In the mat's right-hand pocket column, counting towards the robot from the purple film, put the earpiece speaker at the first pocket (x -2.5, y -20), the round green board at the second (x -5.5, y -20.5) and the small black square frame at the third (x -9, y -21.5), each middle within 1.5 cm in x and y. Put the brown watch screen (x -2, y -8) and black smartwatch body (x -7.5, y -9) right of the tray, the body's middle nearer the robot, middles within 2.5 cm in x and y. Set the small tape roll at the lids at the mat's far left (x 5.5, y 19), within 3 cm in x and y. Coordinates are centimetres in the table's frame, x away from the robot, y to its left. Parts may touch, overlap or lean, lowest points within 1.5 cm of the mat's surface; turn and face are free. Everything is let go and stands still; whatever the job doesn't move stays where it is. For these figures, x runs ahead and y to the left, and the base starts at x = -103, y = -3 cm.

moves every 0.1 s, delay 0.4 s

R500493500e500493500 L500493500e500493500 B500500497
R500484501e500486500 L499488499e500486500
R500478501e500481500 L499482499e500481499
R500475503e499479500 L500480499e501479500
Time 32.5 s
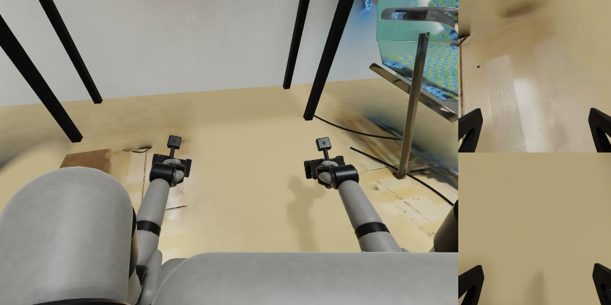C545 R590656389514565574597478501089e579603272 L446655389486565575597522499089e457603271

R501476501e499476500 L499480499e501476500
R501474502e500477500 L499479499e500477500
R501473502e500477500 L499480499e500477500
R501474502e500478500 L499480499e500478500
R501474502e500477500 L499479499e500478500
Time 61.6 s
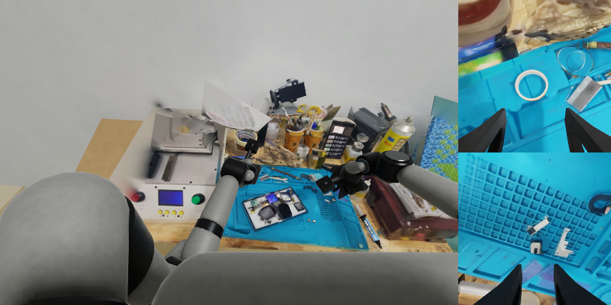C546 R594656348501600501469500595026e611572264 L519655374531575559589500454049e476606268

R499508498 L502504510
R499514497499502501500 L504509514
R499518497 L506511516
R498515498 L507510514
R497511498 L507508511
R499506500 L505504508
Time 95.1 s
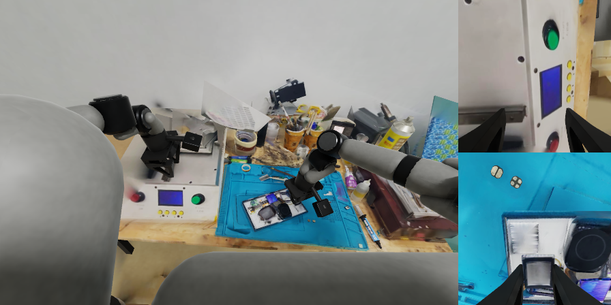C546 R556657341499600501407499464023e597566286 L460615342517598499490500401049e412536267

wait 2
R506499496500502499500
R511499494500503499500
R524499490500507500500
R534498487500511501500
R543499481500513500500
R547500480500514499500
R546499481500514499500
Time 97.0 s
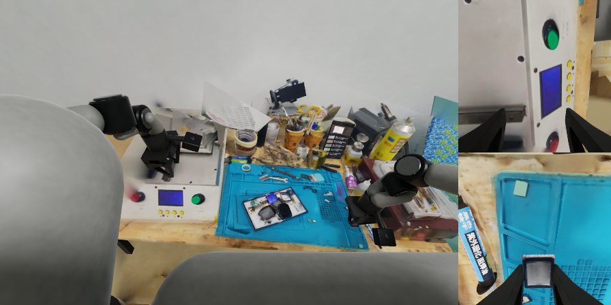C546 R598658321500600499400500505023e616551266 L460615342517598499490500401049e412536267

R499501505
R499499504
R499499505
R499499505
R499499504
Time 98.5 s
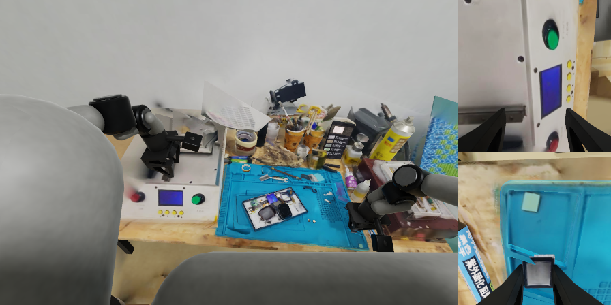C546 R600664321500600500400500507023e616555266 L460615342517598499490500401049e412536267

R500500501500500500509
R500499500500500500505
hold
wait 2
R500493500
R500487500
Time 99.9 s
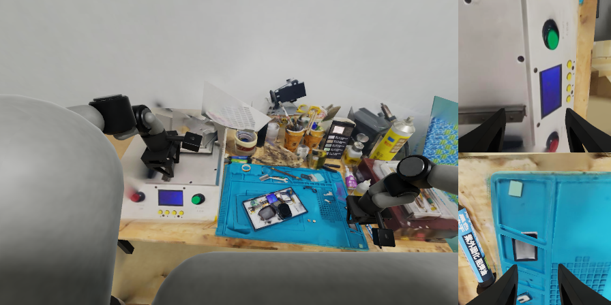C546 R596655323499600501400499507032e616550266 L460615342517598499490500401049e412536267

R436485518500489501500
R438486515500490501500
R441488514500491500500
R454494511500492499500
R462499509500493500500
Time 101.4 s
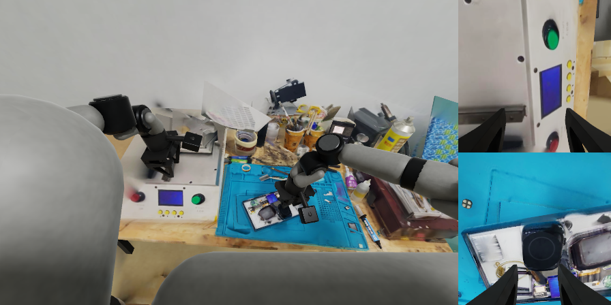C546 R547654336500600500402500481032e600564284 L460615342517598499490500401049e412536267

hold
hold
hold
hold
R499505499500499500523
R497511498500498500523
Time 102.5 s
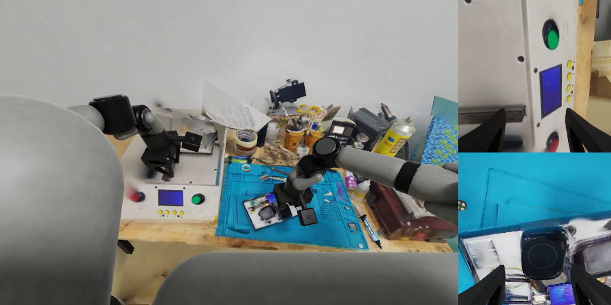C546 R547658335500600500402500479053e598567284 L460615342517598499490500401049e412536267

R499501500
hold
hold
hold
R500501499500500500495
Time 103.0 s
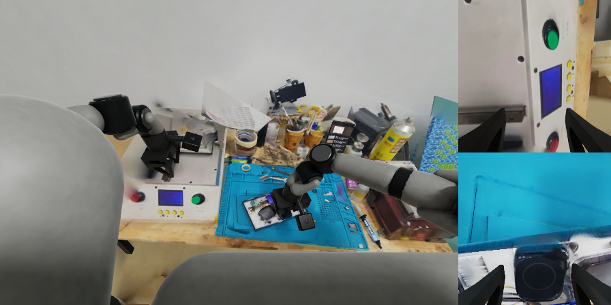C546 R547662335500600500402500479054e597569284 L460615342517598499490500401049e412536267

R500501499500500500495
R500500500500500500492
R499499500500500500492
R499499500500500500492
R500500500500500500492
R500500500500500500495
R500499500500500500495
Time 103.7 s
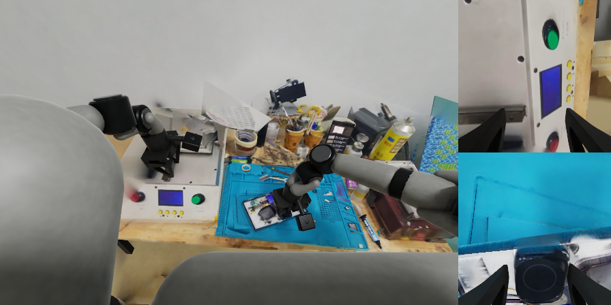C546 R547662334500600500402500479045e597570284 L460615342517598499490500401049e412536267

R500494500500500500506
R500488500
R500485500
R504483502
R503490500
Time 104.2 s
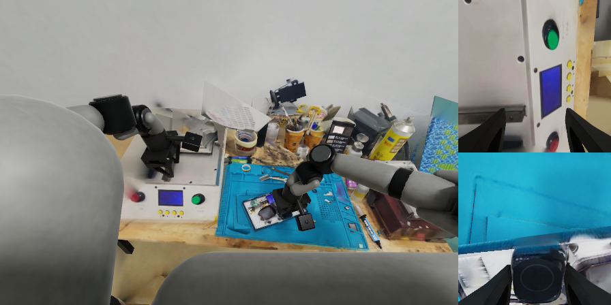C546 R546662334500600500402500479042e597569284 L460615342517598499490500401049e412536267

R502496499
R502500498
R502499499
R502499499
R502499499
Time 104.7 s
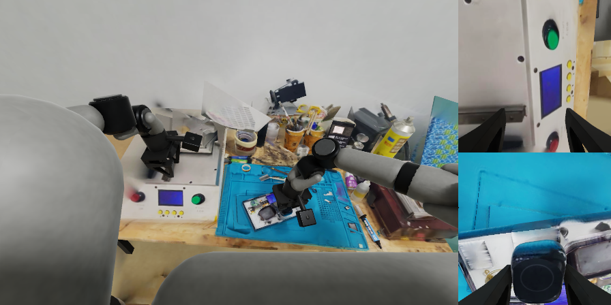C546 R546657335499600500402499479042e598567284 L460615342517598499490500401049e412536267

R502499499
R502499499
R502500499
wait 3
R506499500500502500500
R511498500500504500500
R526498500500510500500
R536497501500514500500
R549497501500517500500
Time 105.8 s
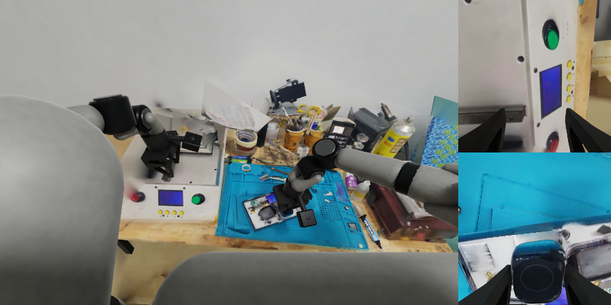C546 R546657334499600500402499479042e599566283 L460615342517598499490500401049e412536267

R552497500500519500500
R545501499500517500500
R537505499500514500500
R521514499500508501500
R510521499500505501500
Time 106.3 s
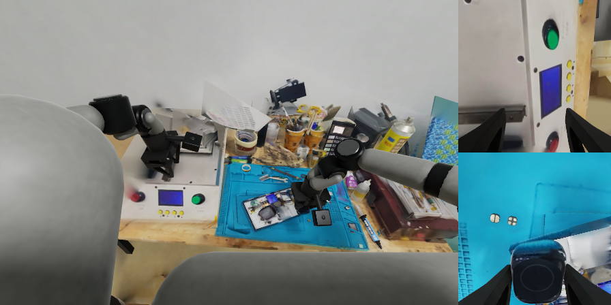C546 R562656335500600500400500499042e605562279 L460615342517598499490500401049e412536267

R503519499
R496513501
R496505503
R498501504
R499500502
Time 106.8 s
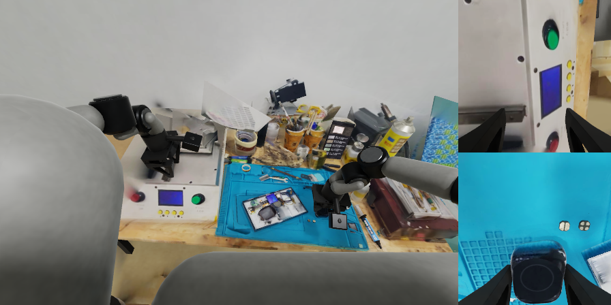C546 R577661333502600499401502515042e609560274 L460615342517598499490500401049e412536267

R499500502
R499500502
R499500502
R499500502
hold
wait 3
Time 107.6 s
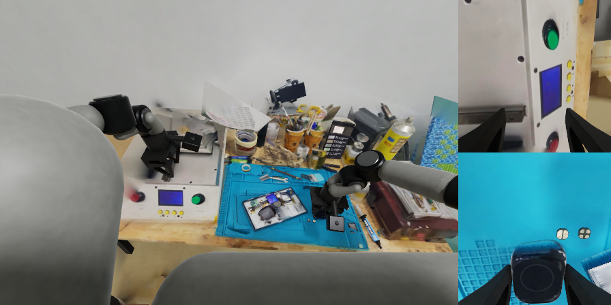C546 R576663334501600500401501516042e608562275 L460615342517598499490500401049e412536267

hold
R500499500500500500514
R499499500500499500510
R499499500500500500506
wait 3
R500493500
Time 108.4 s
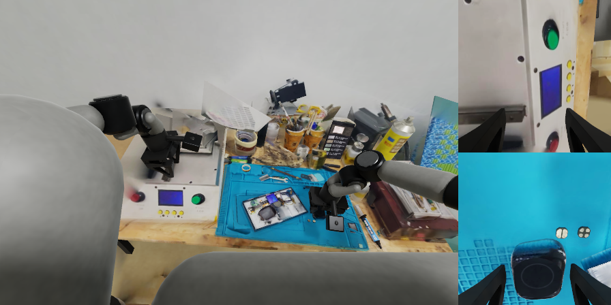C546 R575663334500600500401500516052e608562275 L460615342517598499490500401049e412536267

R500486500
R495476499500497500500
R492467501501494499500
R478474499502489498500
R468484498503485498500
R457490496504481498500
R448490496504479498500
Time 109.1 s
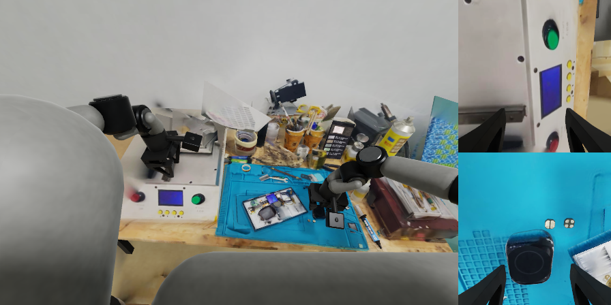C546 R573657335499600501401499515052e609560275 L460615342517598499490500401049e412536267

R445487498505478499500
R446486501506478499500
R451488499505480498500
R455489498504482498500
R466497499502485499500
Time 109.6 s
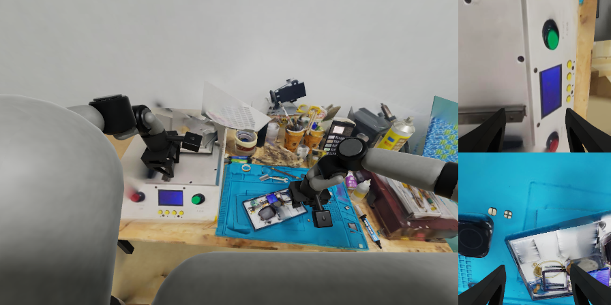C546 R555650334501600507401502488052e607559278 L460615342517598499490500401049e412536267

R474505500500489499500
R487514498497494499500
R494518496495497499500
R499517496495498499500
R500515496496499500500
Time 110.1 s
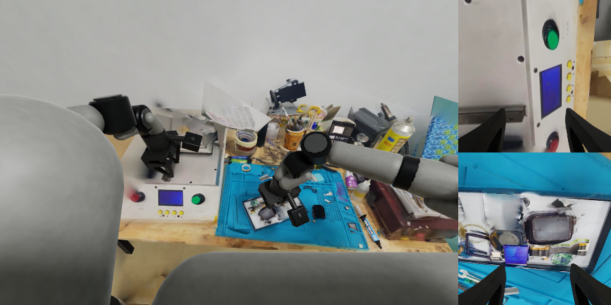C546 R533647335499599514408505460052e598564285 L460615342517598499490500401049e412536267

R499511498497499500500
R500510499497499500500
R500506498
R500502499
hold
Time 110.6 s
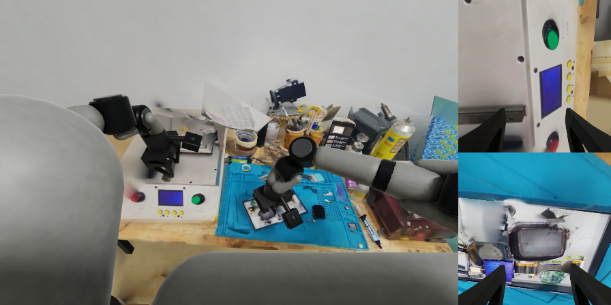C546 R531654334500600508410503457052e593568288 L460615342517598499490500401049e412536267

hold
hold
hold
hold
hold
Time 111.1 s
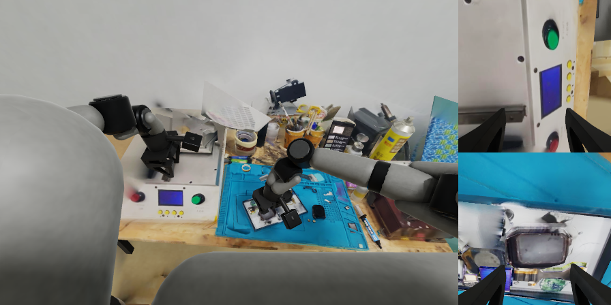C546 R531656334499600506410502456052e591570288 L460615342517598499490500401049e412536267

hold
R500505500499500500522
R499510500497501500522
R499514499496501499514
R498514498496500500500
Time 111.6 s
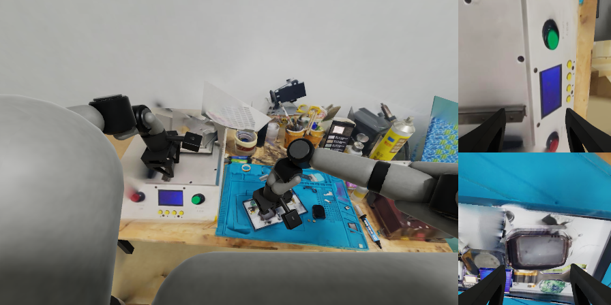C546 R531656334500600506410502456052e591570288 L460615342517598499490500401049e412536267

R498510499
R499507499
R499502499
hold
hold
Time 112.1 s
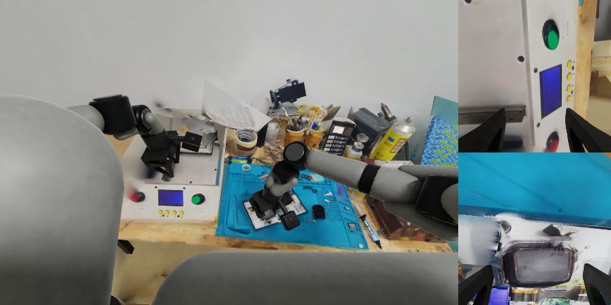C546 R531662334500600501410501456073e588573289 L460615342517598499490500401049e412536267

hold
R499501499499500500495
R500501499499500500495
R500501499499500500492
R499500499500500500492
R498500499500500500492
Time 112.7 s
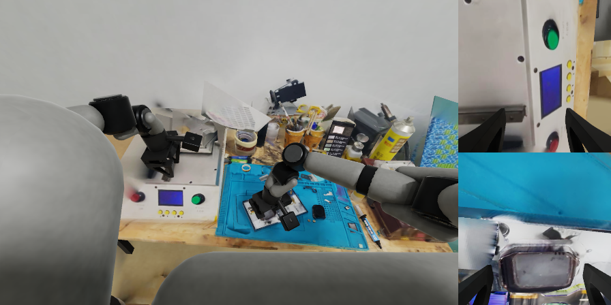C546 R531663334500600501410500456073e587573289 L460615342517598499490500401049e412536267

R500500498500500500492
R500500499500500500492
R500501499500500500495
R500501499500500500495
R500494499500500500506
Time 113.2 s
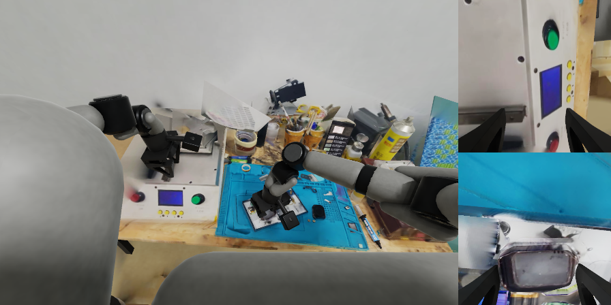C546 R531663334500600500410500456061e586574289 L460615342517598499490500401049e412536267

R500487499
R500482499
R503481503
R504488504
R503495502
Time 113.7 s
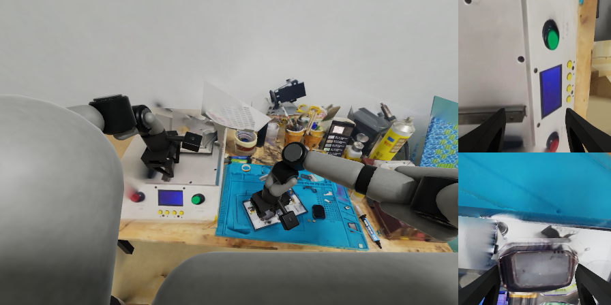C546 R530662333499600499410499456060e587573289 L460615342517598499490500401049e412536267

R503498501
R502498500
R501498501
R501498501
R502498501
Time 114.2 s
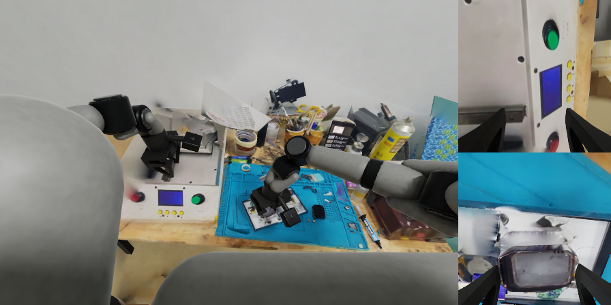C546 R530657333499600499410499456060e588571290 L460615342517598499490500401049e412536267

R501498501
R501498501
R501498501
R501498501
R501498501
R501498501
R502499502
R501499501
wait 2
R505499502500502500500
R509499503500504500500
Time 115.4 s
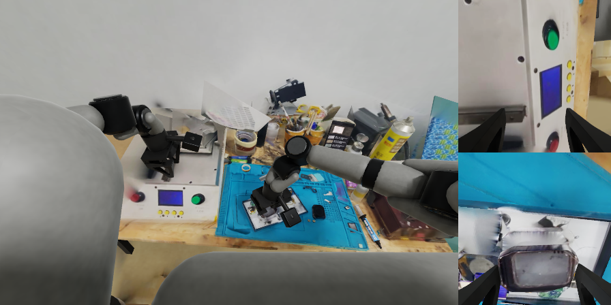C546 R531657333499600500410499456060e589570290 L460615342517598499490500401049e412536267

R521499508500508500500
R530498513500511500500
R542497519500516500500
R548497519500518500500
R553497520500519499500
R552497519500519500500
R547497519500518500500
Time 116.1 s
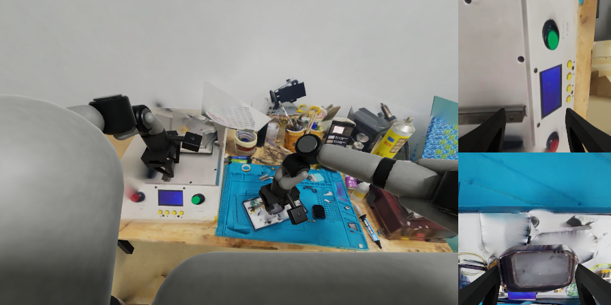C546 R539656337500600500406500467060e593568288 L460615342517598499490500401049e412536267

R545497518500517500500
R535505514500513501500
R528511512500511501500
R515518506500506500500
R502522499
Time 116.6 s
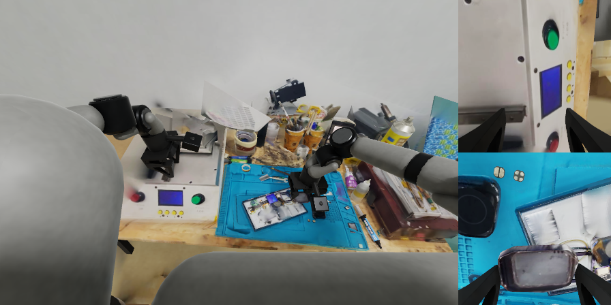C546 R563656346501600499400501497060e599564285 L460615342517598499490500401049e412536267

R493517498
R495511500
R498505501
R498502500
R498501499
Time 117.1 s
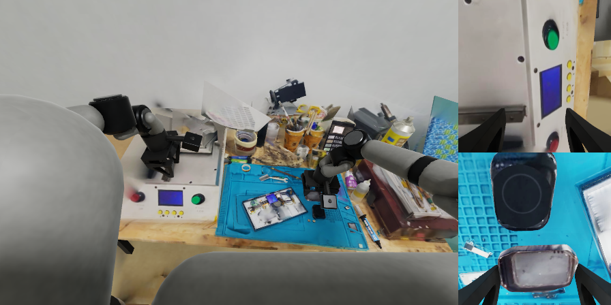C546 R574662350502600500400502510060e598566286 L460615342517598499490500401049e412536267

R498501500
R498501500
R498501500
R498500500
hold
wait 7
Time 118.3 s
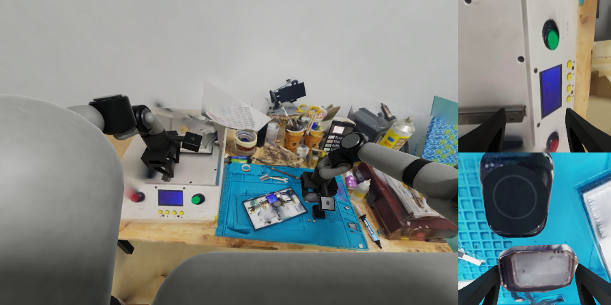C546 R574663350501600500401501510060e597567286 L460615342517598499490500401049e412536267

hold
R500500500500500500514
R500500500500500500509
R500500500500500500505
hold
hold
